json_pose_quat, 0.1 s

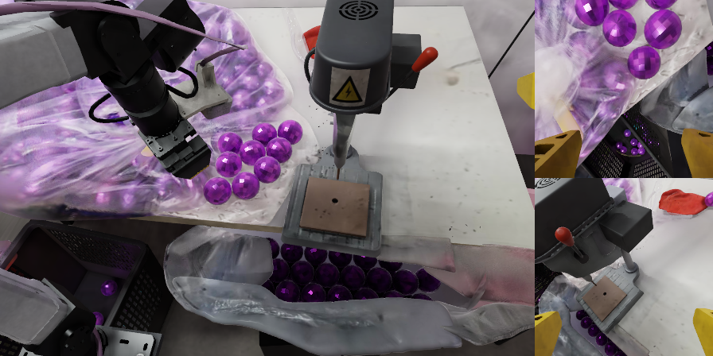R 277 -253 327, 57 65 -51, 64 -73 -23, 94. L 273 197 184, 25 3 -97, -68 -71 -19, 72. Camera -68 -23 584, 59 15 -80, 14 -99 -8
{"right": {"position": [0.277, -0.253, 0.327], "rotation": [0.264, -0.830, -0.252, -0.421], "gripper": 0.094}, "left": {"position": [0.273, 0.197, 0.184], "rotation": [0.060, -0.918, 0.375, -0.112], "gripper": 0.072}}

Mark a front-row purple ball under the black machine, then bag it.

{"right": {"position": [0.276, -0.229, 0.337], "rotation": [0.315, -0.772, -0.308, -0.458]}, "left": {"position": [0.281, 0.183, 0.155], "rotation": [0.079, -0.891, 0.436, -0.095], "gripper": 0.071}}
